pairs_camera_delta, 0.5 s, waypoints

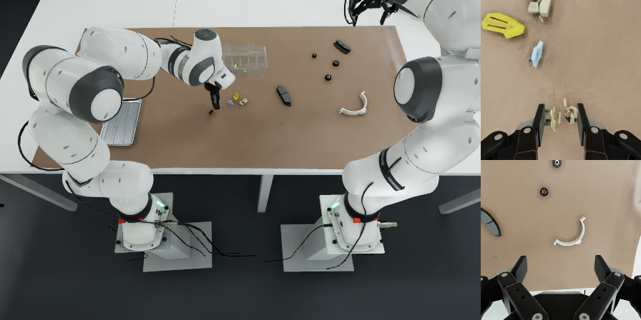R 430 -459 934, 8 49 87, 100 0 -9, 87. L -100 -238 1163, 2 45 89, 9 89 -45, 37. Camera 987, -2 -43 -90

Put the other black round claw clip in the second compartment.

R: grip=+1 | L: position x=+16 y=-57 z=-98 rotation rx=+1.2 ry=+4.8 rz=+10.6 grip=-37
